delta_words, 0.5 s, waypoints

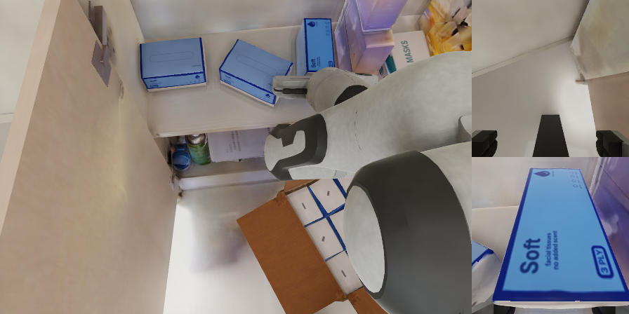R 178 703 376, 0 80 60, 100 0 -1, 61. L -455 443 254, -1 100 0, 97 0 -26, 78. Camera 1190, 0 96 28, 100 0 0

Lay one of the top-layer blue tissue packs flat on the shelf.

R right 1 tipaway 0 open 13
